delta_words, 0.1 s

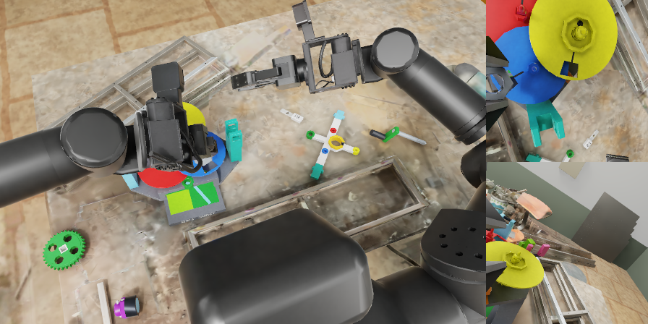R -5 556 529, -96 29 0, 24 78 59, 36. L -87 606 391, 14 89 43, 98 -19 7, 35. Camera 877, 0 86 52, 100 0 0

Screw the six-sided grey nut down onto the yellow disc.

R left 8 down 14 away 10 tipnear 5 cw 1 tipleft 2 close 7 L left 19 up 15 away 21 tipaway 1 ccw 5 tipleft 2 close 35
